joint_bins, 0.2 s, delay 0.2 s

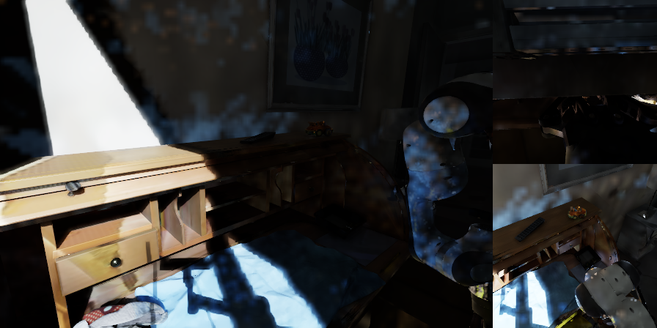R joints 8 39 -20 -157 115 168 -123, 141 -144 93, -16 1 -99, 2 100 1, 46. Camera 170 671 722, 75 -63 -22, -65 -76 -1

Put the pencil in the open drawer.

177 126 75 126 48 85 202 133
